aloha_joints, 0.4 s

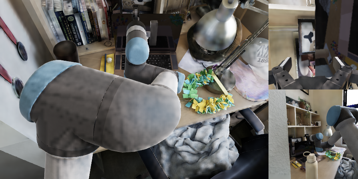R joints -178 -52 94 -206 -70 85, 797 248 284, 89 37 -27, -25 -10 -96, 85. Camera 154 1 787, 50 20 -84, 37 -93 0
[-3.104, -0.900, 1.638, -3.596, -1.228, 1.478, 1.00]

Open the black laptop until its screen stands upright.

done
